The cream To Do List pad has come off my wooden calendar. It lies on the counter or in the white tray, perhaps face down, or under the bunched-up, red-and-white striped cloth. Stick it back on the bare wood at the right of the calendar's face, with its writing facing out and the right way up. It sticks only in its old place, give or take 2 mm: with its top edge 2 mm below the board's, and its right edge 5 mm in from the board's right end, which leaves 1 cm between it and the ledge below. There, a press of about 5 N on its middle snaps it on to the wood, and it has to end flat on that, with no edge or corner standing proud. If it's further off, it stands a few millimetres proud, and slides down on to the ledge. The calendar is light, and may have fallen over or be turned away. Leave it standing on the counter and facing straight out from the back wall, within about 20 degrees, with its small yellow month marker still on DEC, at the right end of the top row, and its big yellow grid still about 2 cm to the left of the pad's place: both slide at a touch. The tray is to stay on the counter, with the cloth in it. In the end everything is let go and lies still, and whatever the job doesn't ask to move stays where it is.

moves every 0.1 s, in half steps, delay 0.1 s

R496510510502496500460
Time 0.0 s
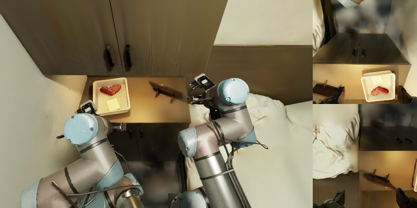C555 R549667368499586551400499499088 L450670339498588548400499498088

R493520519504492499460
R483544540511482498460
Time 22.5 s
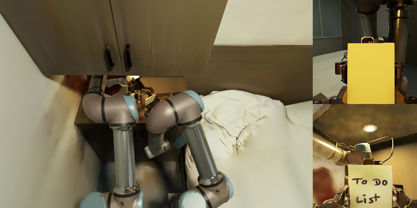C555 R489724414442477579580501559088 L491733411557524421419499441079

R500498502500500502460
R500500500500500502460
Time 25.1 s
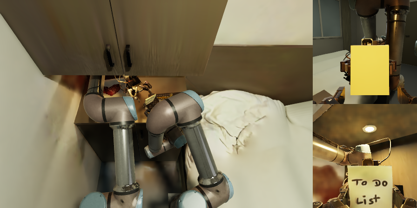C555 R489724414443477579580502559079 L487731417556524421419499442088

R517508505492506497490 L522506516509496493460
R546522514483514493490 L555506535523488482460
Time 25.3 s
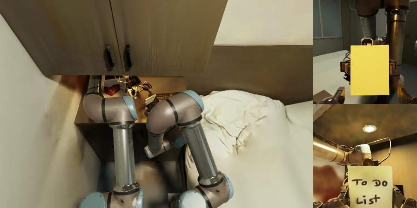C555 R489725414443477579581502559079 L487731418557524421419499441088

R571534522475522490490 L585504552535482473490
R604550531464530484490 L617494580549476463460
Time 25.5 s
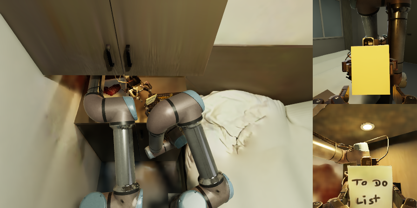C555 R491726415444480581582503557079 L489732419559525423420503440068

R627564539457538481490 L637480601560470457460
R645572544449542478490 L647480627568466456460
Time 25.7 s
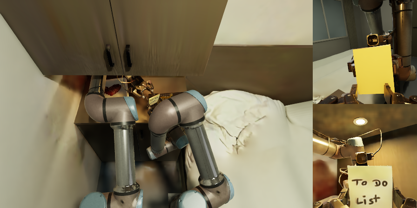C555 R497728417449488585585504552079 L495732423564527428424514437048

R657578546445546477490 L650482646574466457460
R661582544445548477490 L650506648575472466463
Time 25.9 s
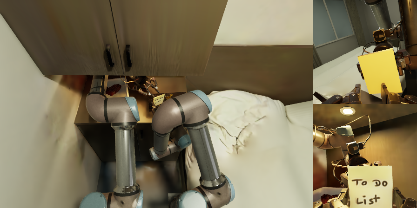C555 R505733420456499590590505544079 L504732430572530437430529435031

R663582543445548477490 L647530643574478471476
R652576539449544478490 L643566604564492478490
